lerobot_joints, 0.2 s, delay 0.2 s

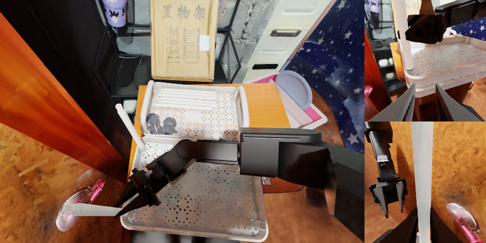R joints -37 7 92 -80 -23 46 -20, 228 175 164, -63 77 -1, 77 63 -1, 16. L joints -64 -17 -7 100 -5 -4 49, 129 178 108, 91 -40 -10, -41 -91 -1, 29. Torso joints 38. Base. Camera 216 24 613, 50 -1 -86, 0 -100 1
{"right_j1.pos": -37.4, "right_j2.pos": 7.3, "right_j3.pos": 92.0, "right_j4.pos": -80.3, "right_j5.pos": -23.4, "right_j6.pos": 46.5, "right_j7.pos": -20.4, "right_grip.pos": 16, "left_j1.pos": -63.7, "left_j2.pos": -16.6, "left_j3.pos": -7.2, "left_j4.pos": 100.1, "left_j5.pos": -4.5, "left_j6.pos": -3.7, "left_j7.pos": 49.2, "left_grip.pos": 29, "t1.pos": 38.3, "forward.pos": 0.0, "left.pos": 0.0, "turn_left.pos": 0.0}

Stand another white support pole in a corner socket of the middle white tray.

{"right_j1.pos": -37.1, "right_j2.pos": 7.0, "right_j3.pos": 92.3, "right_j4.pos": -78.9, "right_j5.pos": -22.2, "right_j6.pos": 46.5, "right_j7.pos": -21.8, "right_grip.pos": 0, "left_j1.pos": -63.7, "left_j2.pos": -16.6, "left_j3.pos": -7.2, "left_j4.pos": 100.1, "left_j5.pos": -4.5, "left_j6.pos": -3.7, "left_j7.pos": 49.2, "left_grip.pos": 30, "t1.pos": 38.3, "forward.pos": 0.0, "left.pos": 0.0, "turn_left.pos": 0.0}
